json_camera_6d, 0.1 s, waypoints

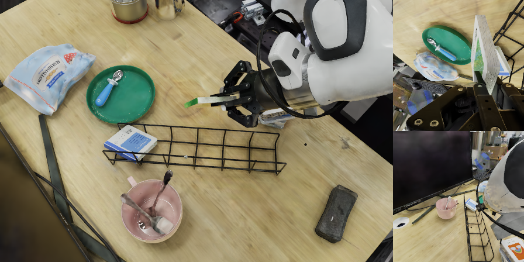R 45 -64 677, -71 11 70, 11 99 -4, 12. Camera 757, 0 -45 -89
{"arm": {"position": [0.045, -0.064, 0.677], "rotation": [0.699, -0.044, 0.714, 0.106, 0.993, -0.043], "gripper": 0.012}}

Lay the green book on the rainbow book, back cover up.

{"arm": {"position": [0.060, -0.072, 0.680], "rotation": [0.787, -0.002, 0.618, 0.003, 1.000, -0.001], "gripper": 0.000}}
